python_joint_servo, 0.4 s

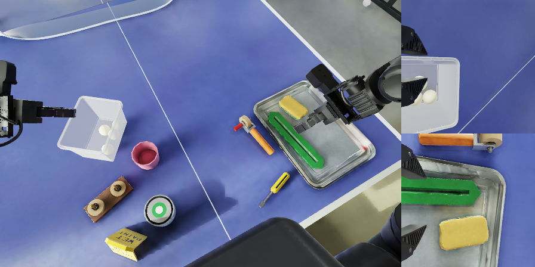R joints -66 -107 76 -120 -105 60 -12, 308 -480 75, 23 3 -97, 16 -99 0, 72. L joints -87 39 -69 -66 57 69 -30, 652 212 166, 36 -36 -86, -60 -80 9, 36. Camera 145 5 756, 39 -20 -90, -45 -89 0
right.servo_j([-1.157, -1.864, 1.321, -2.092, -1.825, 1.041, -0.211])
right.gripper.move(0.072)
left.servo_j([-1.511, 0.686, -1.204, -1.154, 0.992, 1.208, -0.518])
left.gripper.move(0.036)

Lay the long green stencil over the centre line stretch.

right.servo_j([-1.145, -1.908, 1.333, -2.185, -1.993, 1.034, -0.384])
right.gripper.move(0.073)
